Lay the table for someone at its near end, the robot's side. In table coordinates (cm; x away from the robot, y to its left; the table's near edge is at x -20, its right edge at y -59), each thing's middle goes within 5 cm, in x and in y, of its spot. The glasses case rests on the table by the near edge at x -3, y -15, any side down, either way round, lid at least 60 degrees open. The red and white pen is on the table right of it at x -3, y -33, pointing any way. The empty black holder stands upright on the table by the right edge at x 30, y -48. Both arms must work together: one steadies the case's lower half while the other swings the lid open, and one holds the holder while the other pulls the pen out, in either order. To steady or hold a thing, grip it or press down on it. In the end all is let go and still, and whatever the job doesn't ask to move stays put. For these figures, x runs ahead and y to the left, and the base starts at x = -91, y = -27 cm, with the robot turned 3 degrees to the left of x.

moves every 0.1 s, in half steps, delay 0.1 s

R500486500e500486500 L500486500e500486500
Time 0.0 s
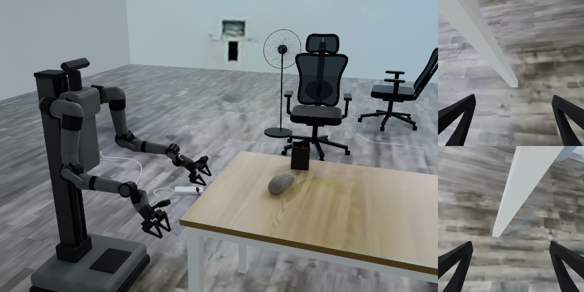C520 R444733632566567465474476406089e335679676 L484733770575566492472521406089e369679792

R502474508e499474502 L496478493e499474496
R502462508e499462502 L496468493e499462496
R500460506e499458502 L496464495e499458498
R500458506e499456502 L496462495e498458499
R502458506e501456502 L496460495e499458498
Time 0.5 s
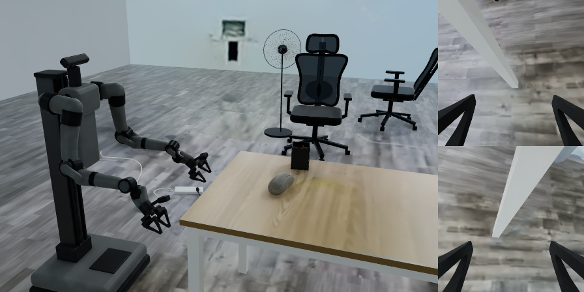C520 R444727632566567465474476406089e335673676 L484727770575566492472521406089e369674792

R502458506e501456502 L496462495e498458499
R502458506e499458502 L496464495e498458499
R500458506e499458502 L496462495e499458496
R499458504e498456501 L496460493e499458496
R501458504e500456500 L496462495e498456499
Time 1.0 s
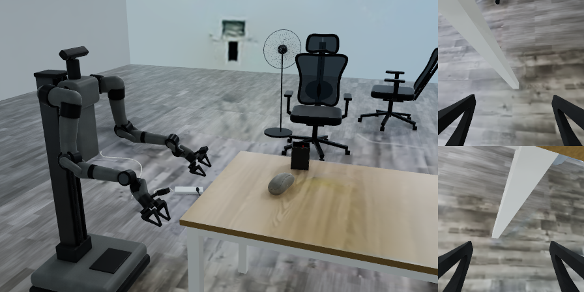C520 R444718632566567465474476406089e335665676 L484718770575566492472521406089e369666792

R502460506e501460502 L494466495e498460499
R500474506e499474502 L496478495e498474499
R502488506e499486502 L496492495e499488496
R502496506e501496502 L496502495e499496496
R502498506e499498502 L494504495e498498499
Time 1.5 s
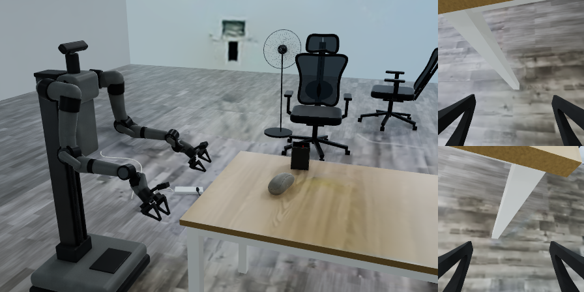C520 R444712632566567465474476406089e335659676 L484713770575566492472521406089e369659792

R499500504e498498501 L495504497e498498499
R499500504 L494504495
L496504495
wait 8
R496486520501496498500 L496486499501506502500
R491474538503492497500 L491474498503512503500
R477458576505482496500 L482452497504524507500
R465448600507476496500 L474438495507530510500
R461442614509472495500 L472430498509534510500
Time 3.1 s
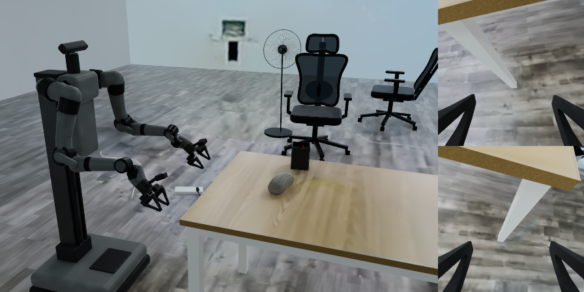C520 R443703642572564471480479404089e328660676 L482706769571569485461521410089e368658798

R458442613509474495500 L472432496508534512500
R460440612508474493500e443502504 L472434498508534512500
R463440615509474495500 L475426495509536510500
R469444614509474495500 L477428492509536510500
R478442615508472493500 L477434494509534510500
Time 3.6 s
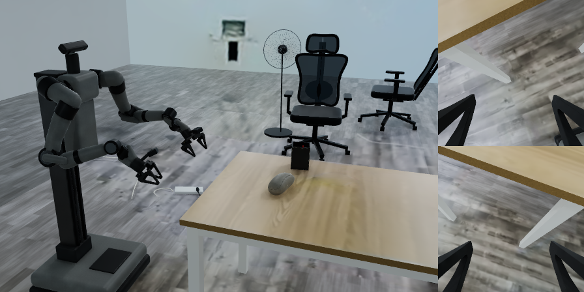C520 R435686671580560493502487401089e315662677 L475689767557576470434521428089e371648815

R491446615508472493487 L481436493509536510495
R502450618508472493487 L481438491510538512495
R517452620508472493476 L486436489510540512483
R528448617507472489483 L490436486510542512486
R538450614507474489474e562488492 L492438488510542512480
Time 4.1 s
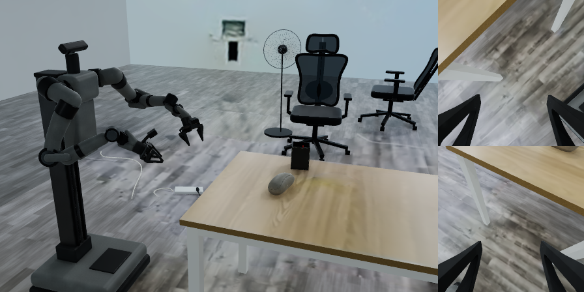C520 R434673703582554520526495404062e316661676 L469675763536584459412516456073e379630826

R540456613507474489484e570486498 L496440493512542511487
R542452615507474489475 L500442492511542509480
R543450617507474489484 L503440491511540509487
R542450621507474489476 L503442489511540509480
R542450621507474488485 L502442485509540510487
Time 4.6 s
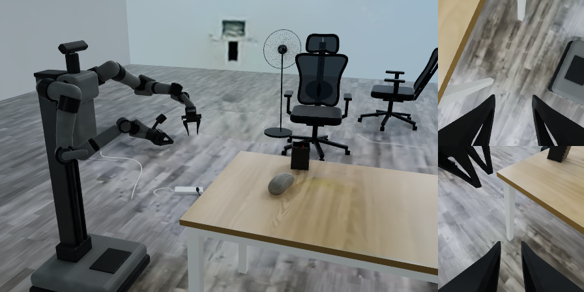C520 R443662734578545543549499413019e332659678 L466663759508590458400506493039e388612827

R534460592505480490485 L502452487506532507488
R525470562504486493494 L501466489503522503495
R514486527501494496500 L501484496502510501500
R505500509
hold
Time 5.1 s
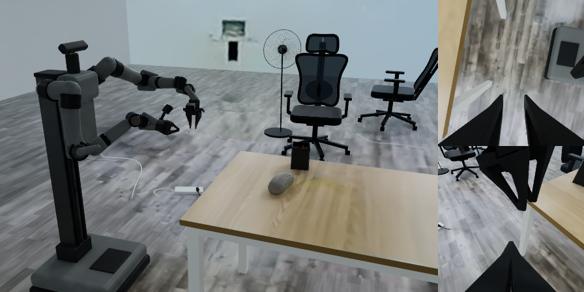C520 R449655751574538555560500420000e343657683 L467655756496592461401502513024e392606824

R502504501
R502502501
hold
hold
hold
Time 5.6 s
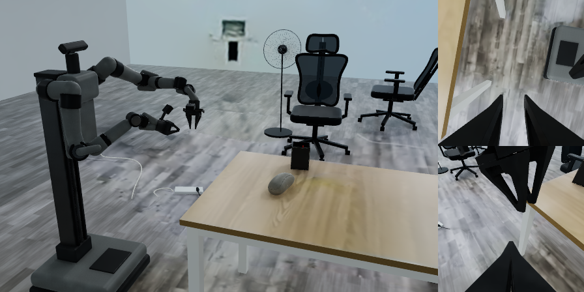C520 R449655751574539555560500420000e344657683 L466655756496592461401501513024e392606824

hold
B505501501
B510501500
B515502500
B518503500
B519504500
B519504500
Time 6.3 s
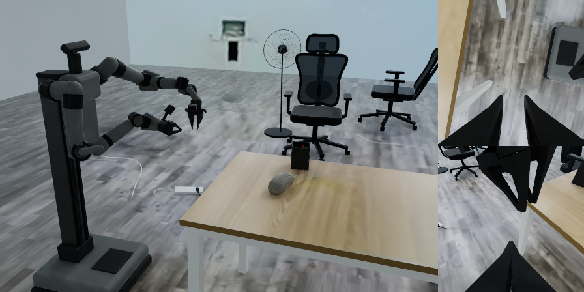C520 R453656750574539555560500420000e347657683 L470655756496592461401501513024e395606823

B519504500
B519504500
B519503500
B519503500
B519503500
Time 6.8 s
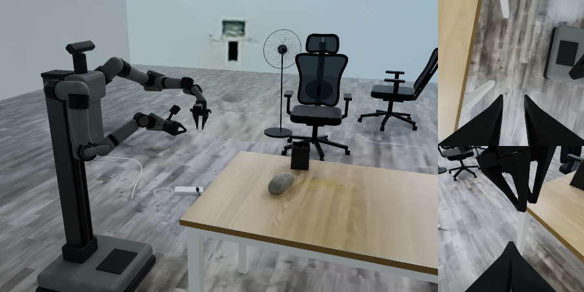C520 R459656750574539555560500420000e353657682 L476655755496592461401501513024e402606822

B519504500
B519504500
B519504500
B519504500
B519504500
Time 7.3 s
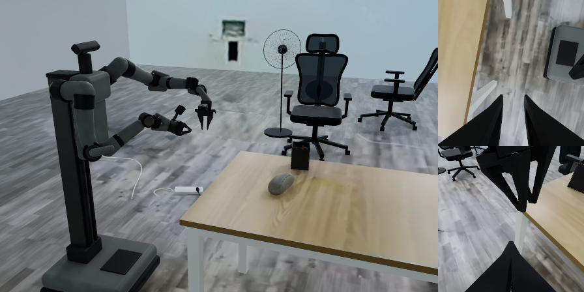C520 R465656749574539555560500420000e359657681 L482655754496592461401501513024e408606821

B519504500
B519504500
B519504500
B519503500
B519503500
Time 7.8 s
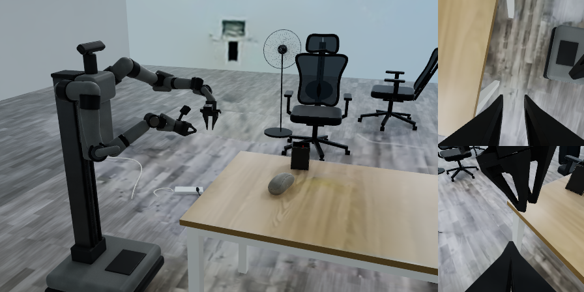C520 R472656748574539555560500420000e366657680 L489655753496592461401501513024e414606821

B519503500
B519504500
B519504500
B519504500
B519504500
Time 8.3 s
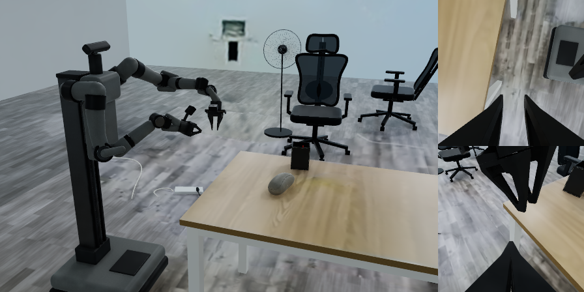C520 R478656747574539555560500420000e372657679 L495655752496592462401501513024e421606820

B519504500
B519504500
B519504500
B519503500
B519503500
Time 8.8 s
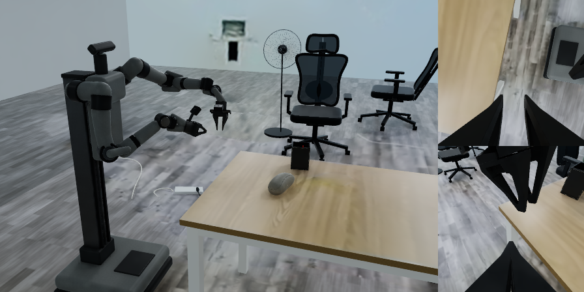C520 R484656746574539555560500420000e378657678 L501655751496592462401501513024e427606819

B519503500
B519504500
B519504500
B519504500
B519504500
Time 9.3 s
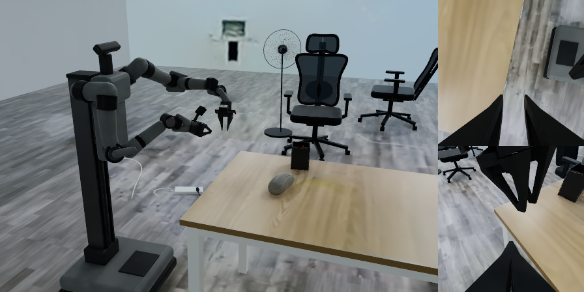C520 R491656745574539555560500420000e385657677 L508655750496592462401501513024e433606818

B519504500
B519504500
B519504500
B519504500
B519503500
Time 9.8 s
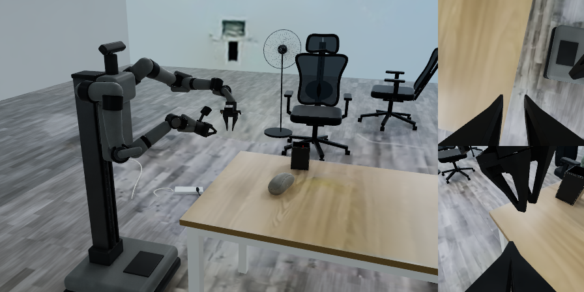C520 R497656744574539555560500420000e391657677 L514655749496592462401501513024e440606817

B519503500
B519503500
B519504500
B518504500
B518504500
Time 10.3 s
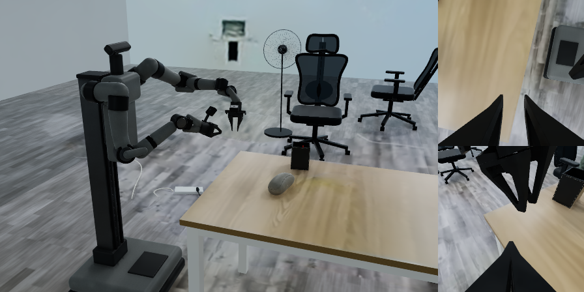C520 R503656743574539555560500420000e397657676 L520655748496592462401501513024e446606816

B519504500
B519504500
B519504500
B519504500
B519503500
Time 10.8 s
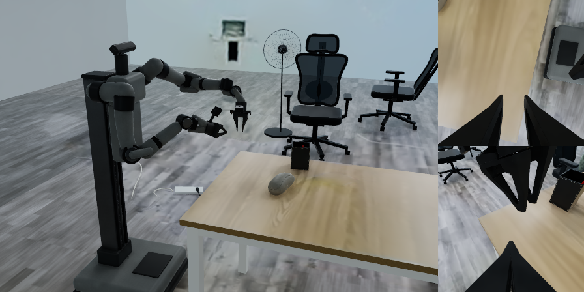C520 R509656743574539555560500420000e404657675 L527655748496592462401501513024e452606815

B519503500
B519503500
B519504500
B519504500
B519504500
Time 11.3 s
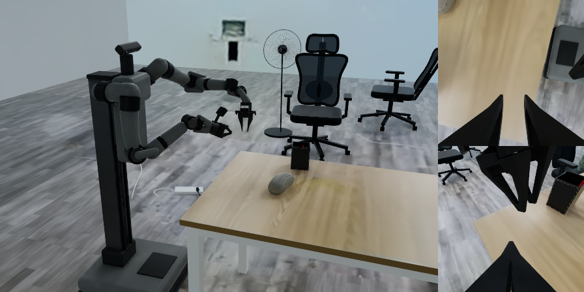C520 R516656742574539555560500420000e410657674 L533655747496592462401501513024e458606814

B519504500
B519504500
B519504500
B519504500
B519503500
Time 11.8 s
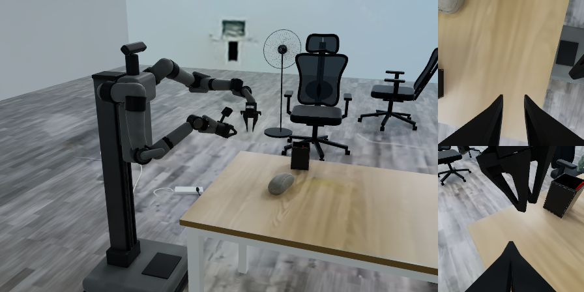C520 R522656741574539555560500420000e416657673 L539655746496592462401501513024e465606813

B519503500
B519503500
B519504500
B519504500
B519504500
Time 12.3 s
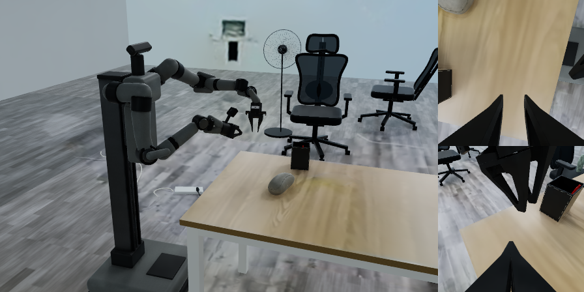C520 R528656740574539555560500420000e423657672 L545655745496592462401501513024e471606812

B519504500
B519504500
B519504500
B519504500
B519504500
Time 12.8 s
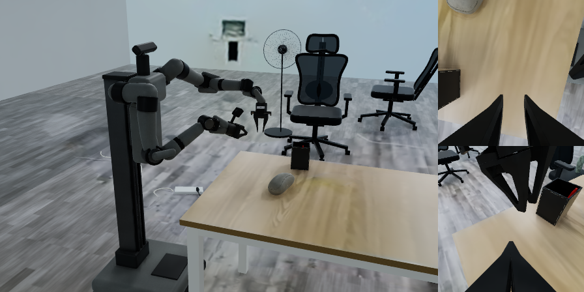C520 R535656739574539555560500420000e429657671 L552655744496592462401501513024e477606812

B519503500
B519503500
B519503500
B519504500
B519504500
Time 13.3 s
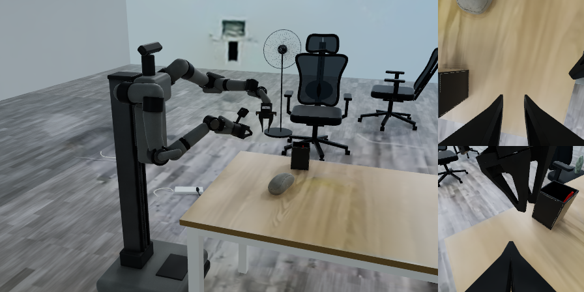C520 R541656738574539555560500420000e435657670 L558655743496592462401501513024e484606811

B519504500
B519504500
B519504500
B519504500
B519504500
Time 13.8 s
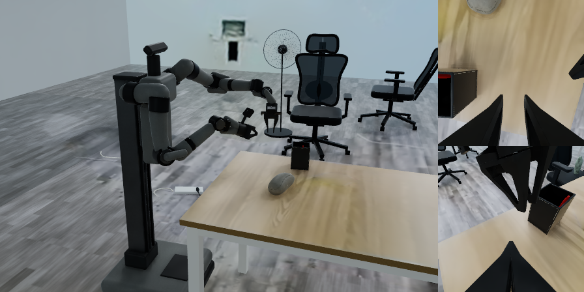C520 R547656737574539555560500420000e442657669 L564655742496592462401501513024e490606810

B519503500
B519503500
B519503500
B519504500
B519504500
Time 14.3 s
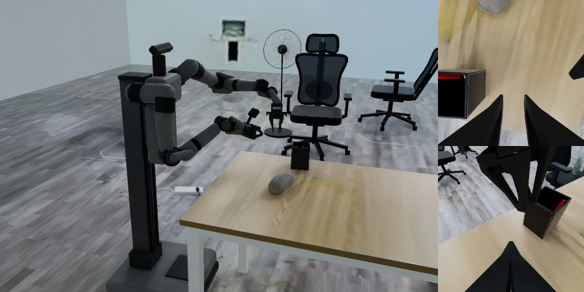C520 R554656736574539555560500420000e448657669 L571655741496592462401501513024e496606809

B519504500
B519504500
B519504500
B519504500
B519504500
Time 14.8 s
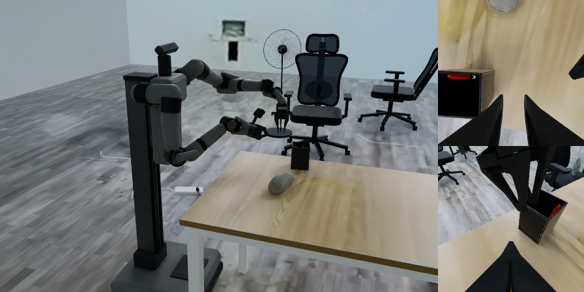C520 R560656735574539555560500420000e454657668 L577655741496592462401501513024e503606808

B519503500
B519503500
B519503500
B518504500
B519504500
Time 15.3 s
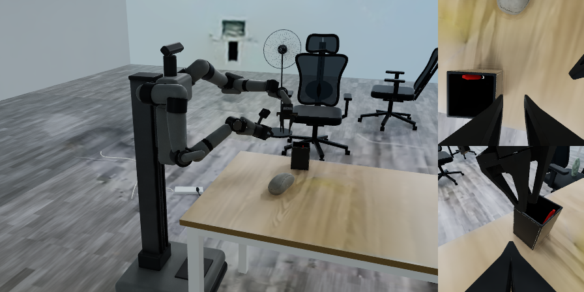C520 R566656734574539555560500420000e460657667 L583655740496592462401501513024e509606807

B519504500
B519504500
B519504500
B519504500
B519504500
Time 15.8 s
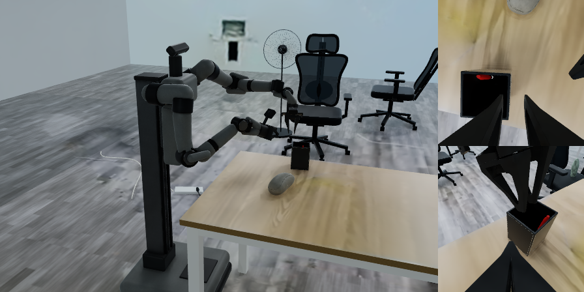C520 R573656734574539555560500420000e467657666 L590655739496592462401501513024e515606806

B519503500
B519503500
B519503500
B519504500
B519504500
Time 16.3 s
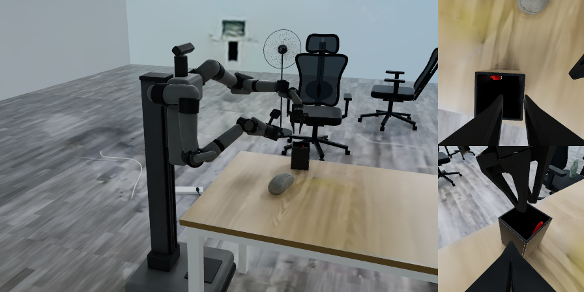C520 R579656733574539555560500420000e473657665 L596655738496592462401501513024e522606805

B519504500
B519504500
B519504500
B519504500
B519504500
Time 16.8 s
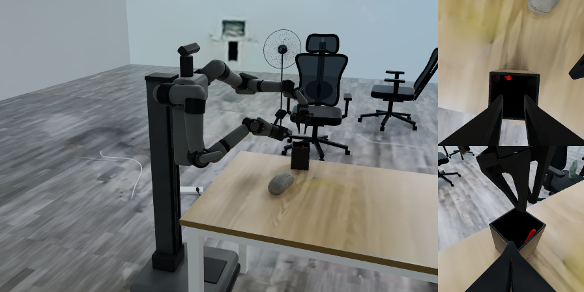C520 R585656732574539555560500420000e479657664 L602655737496592462401501513024e528606805

B519503500
B514503500
B509502500
hold
hold
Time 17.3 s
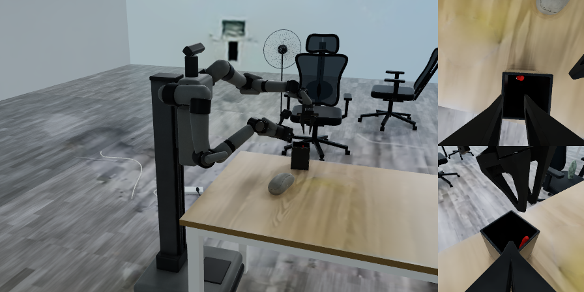C520 R590656731574539555560500420000e484657663 L607655736496592462401501513024e533606804

hold
hold
R502508506 L498500501
R503516512500502500500 L496502499
R504534522498504501500 L494506500500502500500
R504538528500506500500 L493508498
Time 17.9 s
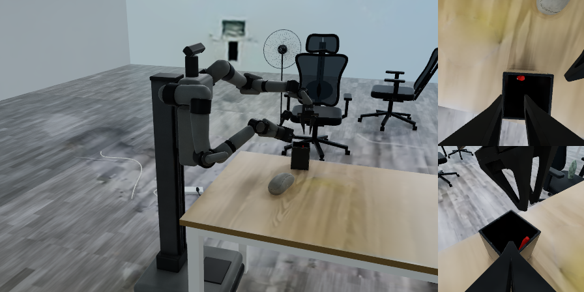C520 R591658733574539555560499420000e485657664 L608655736496592461401501513024e533606804

R504532520501506502500 L493506496
R503524510 L491506497500504500500
R504520505 L491508497e497488505
R501516502 L491508498e499486504
R497518503 L493504498
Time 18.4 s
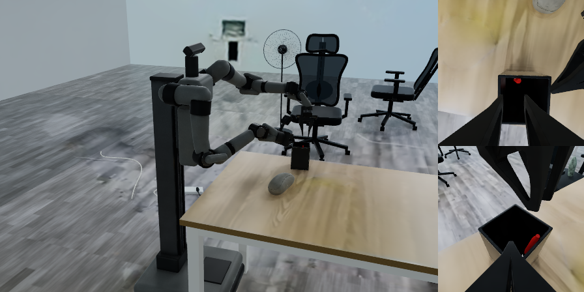C520 R592665736575539553558500418000e484658668 L605658735494592462401500516024e533606804

R498516501 L498500499499502498500
R498518501
R498514501 L496502499
R498516501 L496504499
R498518501 L493506498499502498500
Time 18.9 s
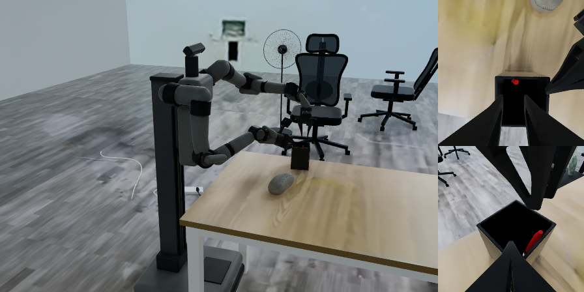C520 R593668737576538553557500418000e484658668 L605659735495592462401501517024e533605804

R498518499 L491506497
R498514499 L491506498
R498510499 L496504499
R497510497 L496502499
R497510497 L497500497
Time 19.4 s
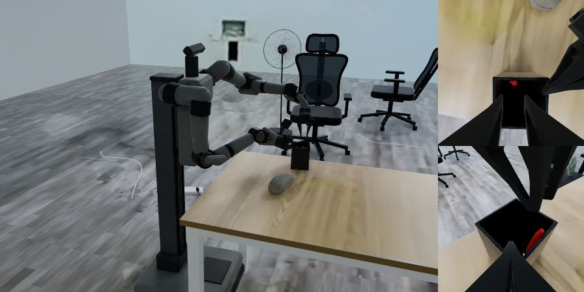C520 R593669737576538553557499418000e483659668 L604660735495592462402502517024e532606805

R498510499 L497500497
R498510499 L497500497
R498510499
R498508499
R498508499
R498508499
R498508499
R498506499
R498506499
R498506499
R498506499
R498506499
R498506499
R498506499 L500508500
R498506499 L500518500
R498506499 L500540500
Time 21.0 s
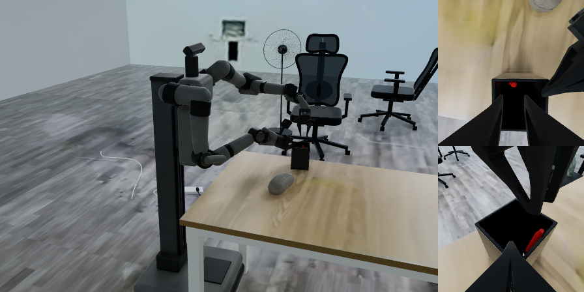C520 R593669737576537553557499418000e483659668 L603661735495592462402502518024e532606805

R498506499 L502554499
R498506499 L502556501
R498506499 L501550498
R498506499 L504542499
R498506499 L506542498
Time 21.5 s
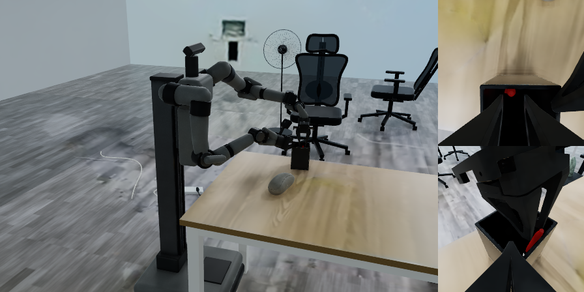C520 R593669737576537553557499418000e483659668 L603672735494592462402501518024e532611804

R498506499 L502532493
R498506499 L501520489
R498506499 L503506489
R498506499 L505502494
R498506499 L505502496500500500495
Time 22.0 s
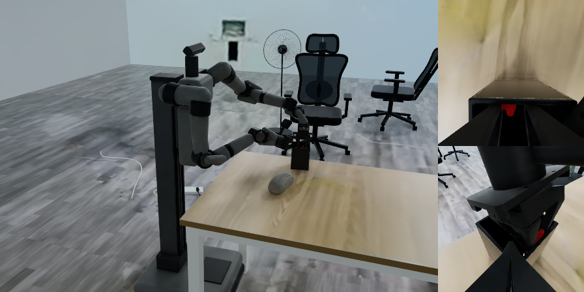C520 R593669737576537553557499418000e483659668 L603678733494592462402501518024e532615802

R498506499 L504500499500498500495
R496506499 L504498501502498499493
R496506499 L504498501502500499493
R498506499 L505500503502498499493
R498506499 L502498501500500500495
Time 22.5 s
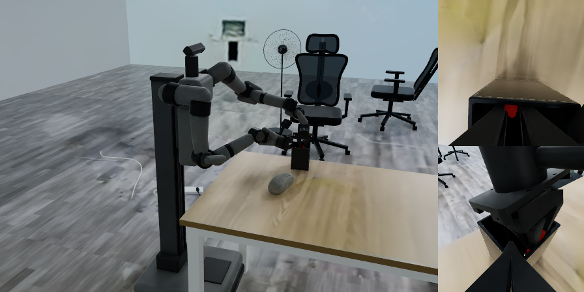C520 R593669737576537553557499418000e483659668 L603679732494592462402501518013e532615802

R496506499
R498506499
R498506501
R496506499
R498506499
R498506499
R496506499
R498506499
R498506499
R498506499
R498506499
R498506499
R498506499
R498506499
R498506499
R498506499
R498506499
R498506499 L501490502502500499495
R498506499 L501482502500500500495
R498506499 L502462506500500500495
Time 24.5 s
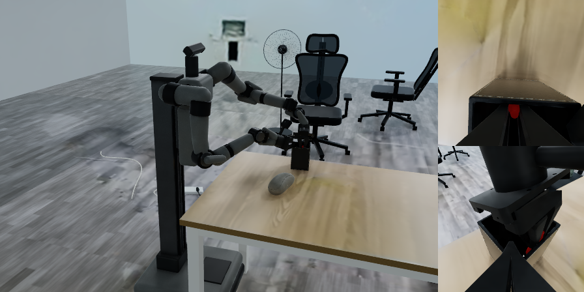C520 R593669737576537553557499418000e483659668 L603679733493592462402501518008e532615802

R498506499 L502446508500498500495
R498506499 L505428509499494498495
R496506499 L504422507499492498506
R498506499 L502420506500490500500
R498506499 L501418504500490500500
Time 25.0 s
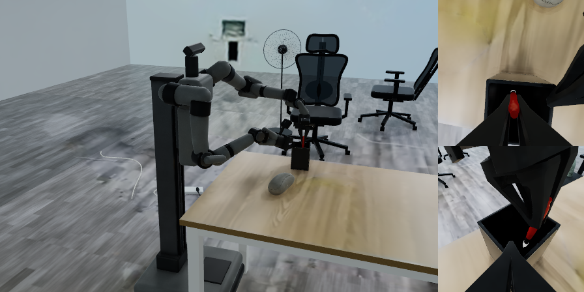C520 R593669737576537553557499418000e483659668 L603665734495592462401501515008e532608804

R496506499 L501414504500492500500
R498506499 L501416504498490501500
R498506499 L501434504498492501500
R496506499 L498454501500496500500
R498506499 L496478499
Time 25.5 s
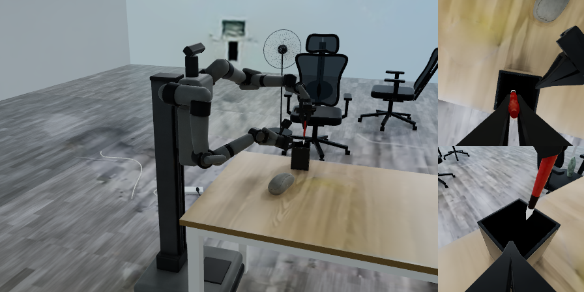C520 R593669737576537553557499418000e483659668 L604647736498592462400502508008e532600806

R496506501 L495490497
R498506499 L496496499
R496506501 L496498499
R496504501 L495498497
R498506499 L495496497
R496506501 L498496499
